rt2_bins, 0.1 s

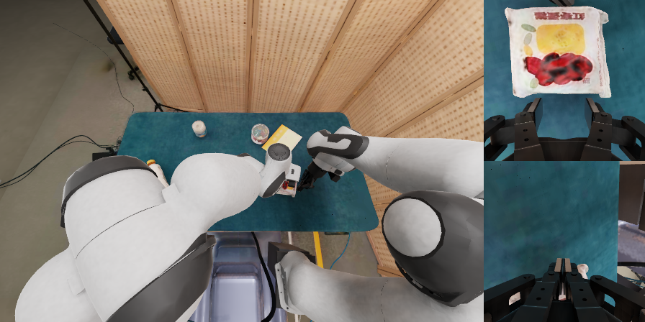R 351 -259 84, -52 33 -79, -80 13 58, 2. L 366 -141 79, -3 -17 -99, -98 18 0, 45. Camera 158 8 846, 37 4 -93, 10 -99 0

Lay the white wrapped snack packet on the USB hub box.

0 129 139 128 128 128 128 255 129 139 128 128 128 128 121
